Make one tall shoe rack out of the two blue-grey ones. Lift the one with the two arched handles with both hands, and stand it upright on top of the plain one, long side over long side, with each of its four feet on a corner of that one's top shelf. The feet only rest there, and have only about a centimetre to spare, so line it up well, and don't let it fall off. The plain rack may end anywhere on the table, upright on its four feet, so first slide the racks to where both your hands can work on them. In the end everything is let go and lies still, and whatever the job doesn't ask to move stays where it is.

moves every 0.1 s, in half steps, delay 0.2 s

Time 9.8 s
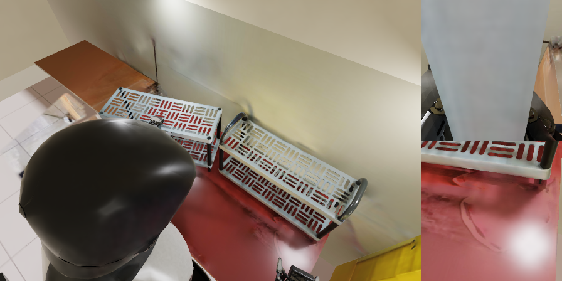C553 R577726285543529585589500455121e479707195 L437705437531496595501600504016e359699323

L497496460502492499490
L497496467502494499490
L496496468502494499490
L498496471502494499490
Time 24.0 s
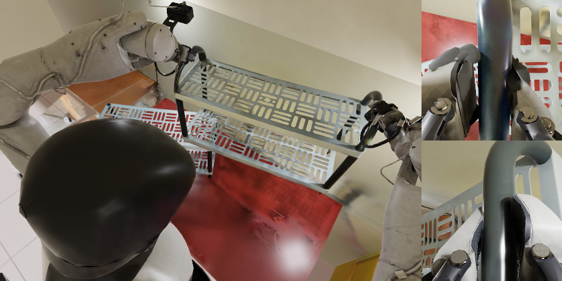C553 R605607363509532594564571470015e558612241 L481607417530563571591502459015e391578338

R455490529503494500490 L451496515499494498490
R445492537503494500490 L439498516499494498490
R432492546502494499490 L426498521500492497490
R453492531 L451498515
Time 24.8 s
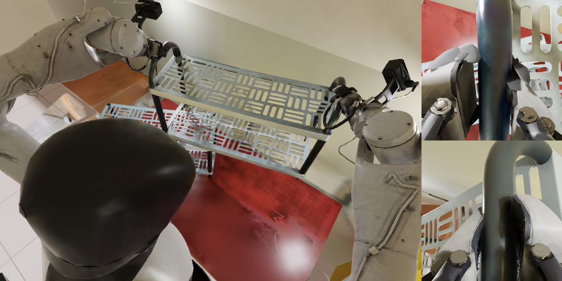C553 R586606377503531595566571475015e556610247 L458607423526563573594502465015e377582335

R453494528501494502490 L451498512499496498490
R443492534500494500490 L439500516500496500490
R431492542502494499490 L426498518502492499490
R453492528 L451498512
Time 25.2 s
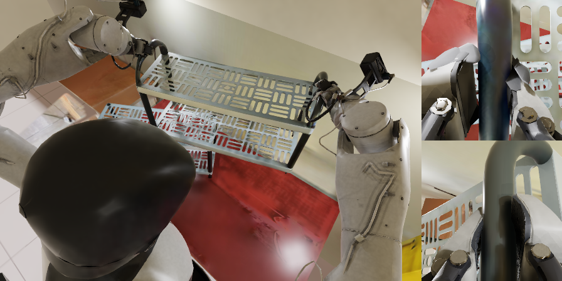C553 R576607383499532595567571477015e554609251 L447607426524563574595502468015e370584333

R452496526503496500490 L451500512
R441494532503494500490 L440502513499496498490
R429496539501492502490e476484528 L428502517499492498490
R452494526e479484519 L451500512e473522501
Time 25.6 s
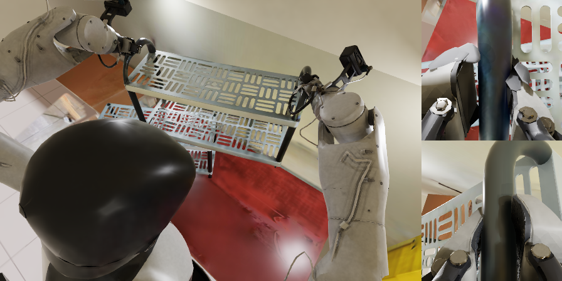C553 R566607390497531595568570479015e552608255 L435607428521563575596502471015e364587330

R451492525502496499490 L451500512e471526502
R443490531503496498490 L442502514500496497490
R431494538504494499490 L429502516500494497490
R451496525 L453502511
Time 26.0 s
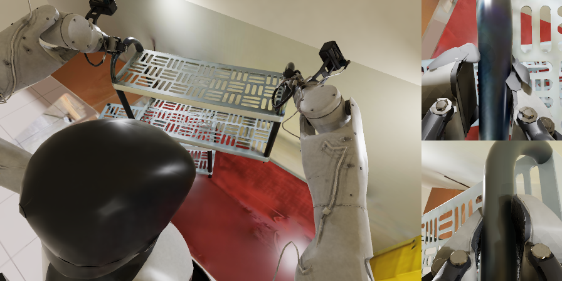C553 R555608396494532595568571481015e549606260 L424608431519563575597502474015e359592329

R451498525501496502490 L452504509500496497490
R440496530501494502490 L440504513500494497490
R428498534503494500490 L428506517500494497490
R451496522 L451504512
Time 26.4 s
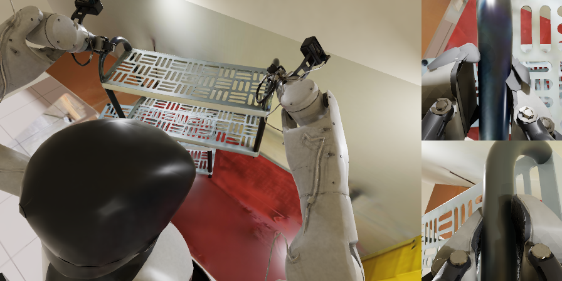C553 R545608401491531595569571483015e545606264 L413609433517563576597502477015e354595327

R450498523500496500490e473490521 L452506509499496498490
R442500529500494500490e468490527 L441508512
R428500534503494498490 L429508516500494497490e476530498
R451496522 L453506511e482524503
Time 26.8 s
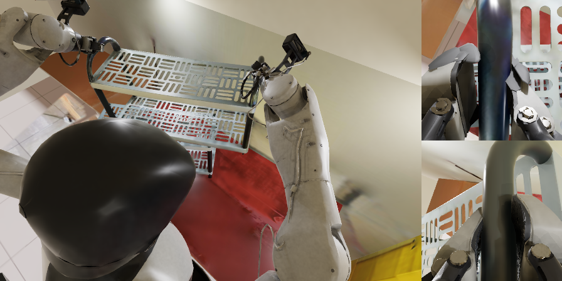C553 R534610407489532594569571484015e541605270 L401610435515563576598502479015e351598325

R453500521503496500490 L456508511
R442502526 L442510514500498500490
R427506533501494502490 L428512514500494500490
R451500522 L453508511
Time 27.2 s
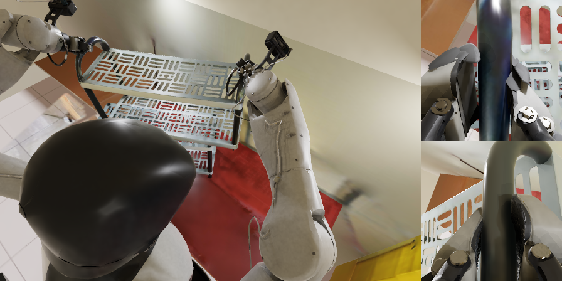C553 R526611411487531594570570486015e537605274 L392611436514562577598502481015e348602324

R452502519 L453510511500496497490
R445502524501496502490e467498523 L447514513
R443506524e463498523 L444514512500496497490
R456500518 L457510510
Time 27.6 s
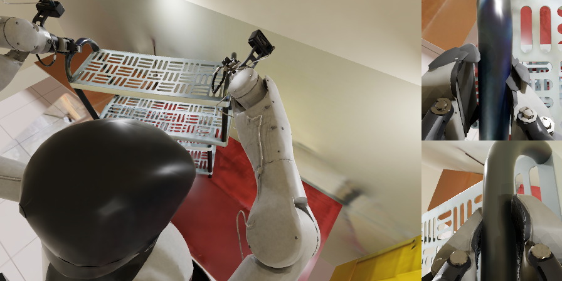C553 R513614417485531594570570488015e531606280 L379614439512562577599502483015e345605323

R471494512 L473506508
R476496511503498500490 L479506509499498498490
R477498510 L480506507
R477498510 L480508507e494512505
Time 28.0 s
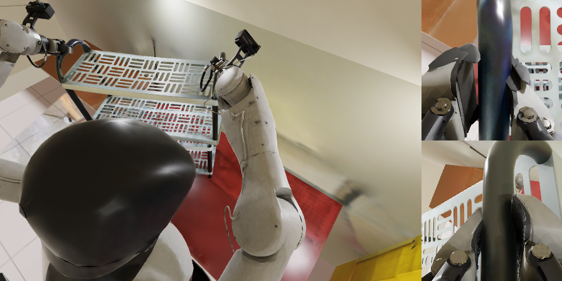C553 R506615420483532593570570489015e526606283 L371615440511562577599501485015e344607322

R480496507 L484508505e494514505
R485494506 L486506505
R485494506 L488504504502498499490
R486496505 L489506506
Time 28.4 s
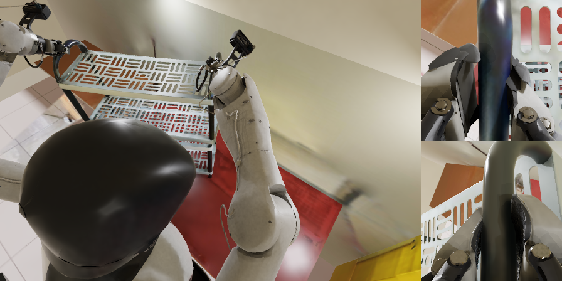C553 R502616422483532593570570489015e524607285 L368616441510563577599501486015e343609322

R486496505503498500490 L491506504
R488494504 L491504504
R491492504 L495502504
R494492502
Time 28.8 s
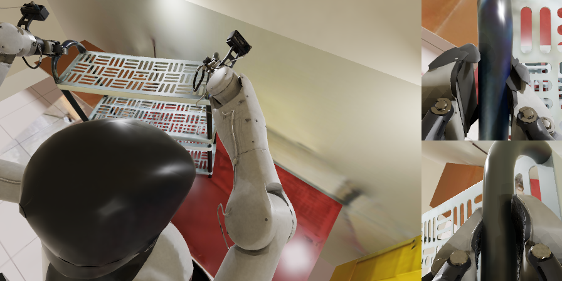C553 R500617423483532593570570489015e523608286 L365617441510562578599501486015e343609322

R496492501
R496492501
R496492501
R497492500
R497494500
R497494500
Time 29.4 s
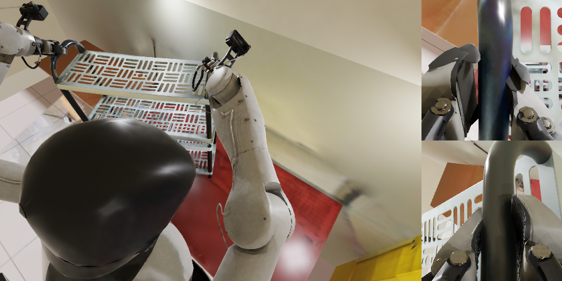C553 R499617423482531593570570490015e523608286 L365617442510562578599501487015e342610322

R497496500
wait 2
R497508502 L499512498
R495516504498498501490 L496520495497498500490
R495518504 L496518495
R497516502 L498514497
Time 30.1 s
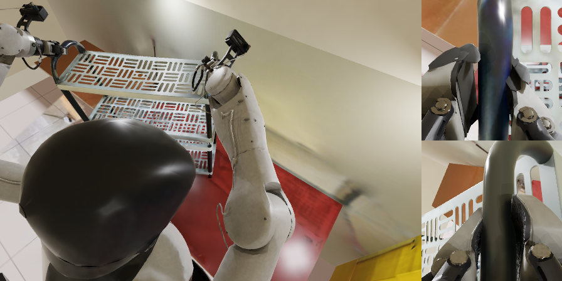C553 R499617423482530594570571491015e523608287 L365618442510562578599501487015e342610322

R498516501 L500514497
R500518500 L502514499
R502514499 L503510498
R500514500 L502510499
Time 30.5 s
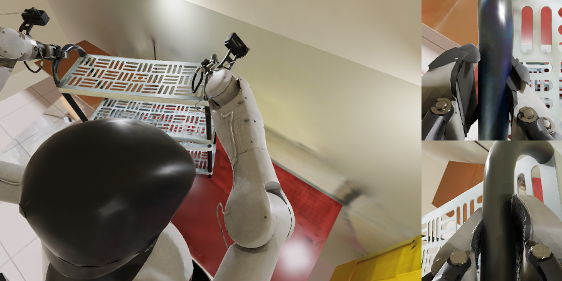C553 R498619424481531593570571491015e523609287 L364622442509563577599501488015e342611321

R500516500 L502510499
R500518500 L502512499
R500514500 L503510498
R500510500 L502508499
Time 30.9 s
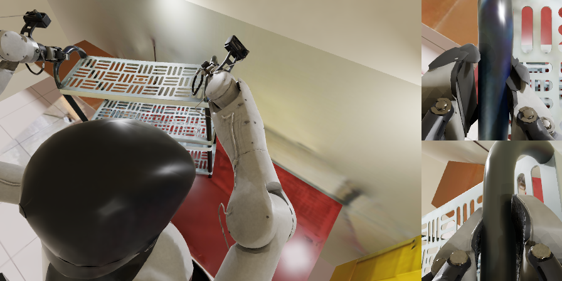C553 R499621424481530593570571491015e524609287 L364623442509563577599501488015e341612321

R500508500 L502506499
R500508500 L502506499
R500508500 L502506499
R500506500 L502506499
R500506500 L500504497
R499506498 L502504499
R499504498
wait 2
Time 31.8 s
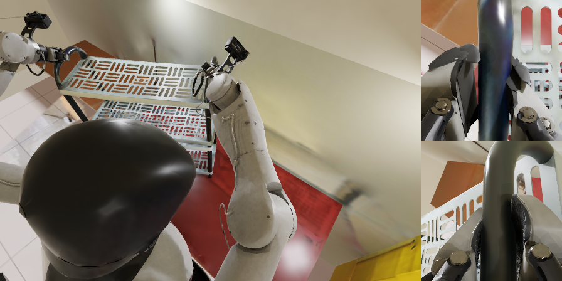C553 R499622424481530593570571491015e524609287 L364624442509562578599501488015e341612321

R499502498500500500540 L500500497500500500540
R500502497500500500540 L500500497500500500540
R512492489500500500540 L494488489500500500540
R524484479500500500540 L488474481500500500540
R542470466500502500540 L484454469503498500540
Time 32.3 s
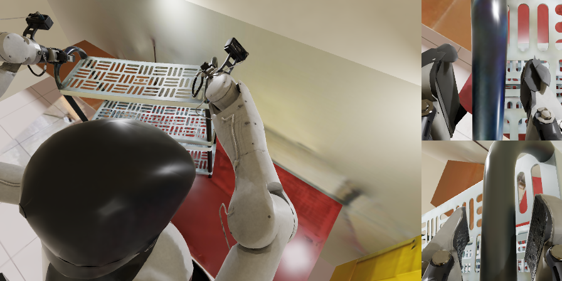C553 R498623423481531593570571491049e525609286 L365624441510563577599501487049e341612320

R553460457502502499540 L483444461504498499540
R540468470502502499536 L487458472504500499534
R538470471503502500522 L487460472502500499520
R542472466500502500509 L487458467502498499508
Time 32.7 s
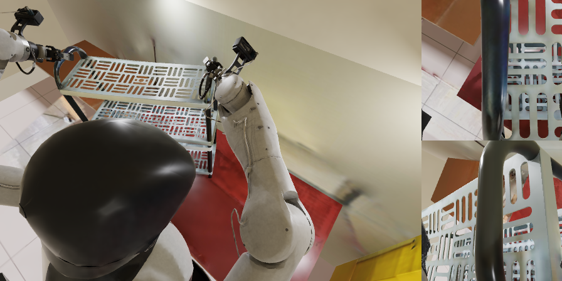C553 R505618417480531593570571491105e530605280 L363617435510563577599501486106e341610316

R547466467 L484450469
R539472473 L488462474
R528484481 L491474484
R526486485 L490478487
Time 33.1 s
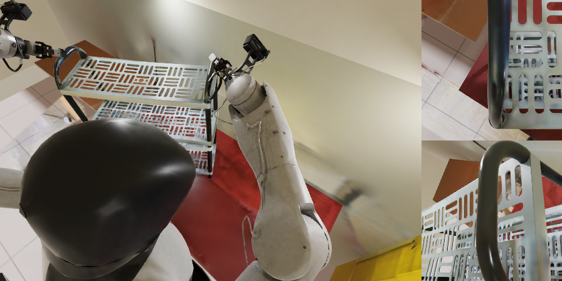C553 R511613411480531593570571492120e534603274 L361611429510563577599501487119e342609313

R524488485 L492478486
R525486486 L490478487e511482482
R522488489 L493482490e513480480
R520490490 L490486493
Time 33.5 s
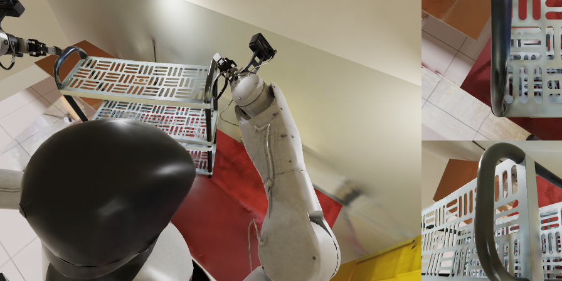C553 R514611407480531593570571492120e536602271 L360607426510563577599501486119e343608311

R520492490 L492488493
R518490491 L494486492
R518490491 L494486492
R517492492 L495488494
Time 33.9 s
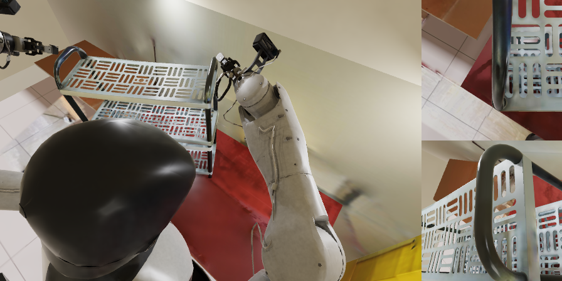C553 R516610406480531593570571492120e537601269 L360605424510563577599501487119e344606308

R515494496 L496492498e510486490
R512496499 L497494500e510488490
R512496499 L493496500
R512496499 L496496501
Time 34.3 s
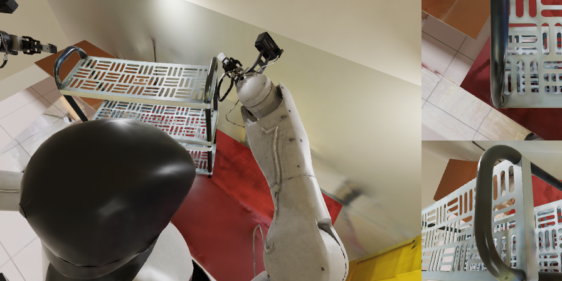C553 R517609405480531593570571492120e538601268 L360604423510562577599501486119e345605307

R512496499 L496496501
R507498500 L496496501
R504498499 L497498500
hold
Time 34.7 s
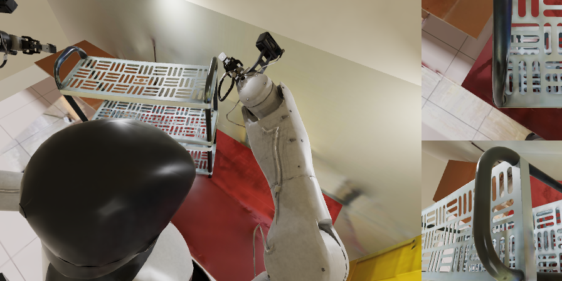C553 R517609405481531593570571491120e538601268 L359603423510562577599501487119e345604307

hold
hold
hold
hold
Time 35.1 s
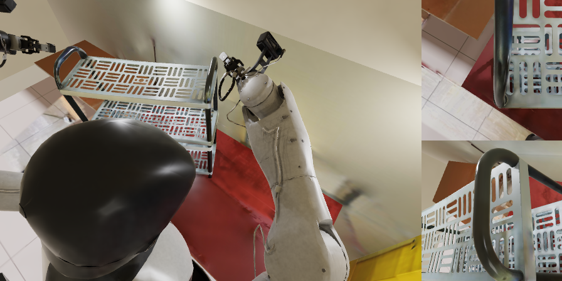C553 R518608404481531593570571491120e538601268 L359603423510562578599501487119e345604307

hold
hold
hold
hold
